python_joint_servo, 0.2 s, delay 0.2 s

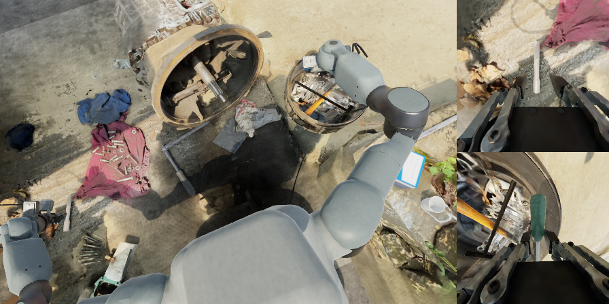R joints -1 32 -63 56 3 -20 -41, 542 -611 190, 26 -30 -92, 90 -27 34, 26. L joints 47 -26 7 -50 -24 28 39, 379 678 113, 21 7 -97, -37 -92 -14, 47. Camera 133 -4 1343, 18 -7 -98, -38 -92 0
right.servo_j([-0.015, 0.552, -1.095, 0.974, 0.054, -0.356, -0.707])
right.gripper.move(0.026)
left.servo_j([0.813, -0.449, 0.118, -0.875, -0.420, 0.491, 0.683])
left.gripper.move(0.047)

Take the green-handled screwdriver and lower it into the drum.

right.servo_j([-0.137, 0.714, -1.090, 0.712, 0.102, -0.257, -0.603])
right.gripper.move(0.000)
left.servo_j([0.620, -0.661, 0.211, -0.485, -0.293, 0.324, 0.720])
left.gripper.move(0.046)
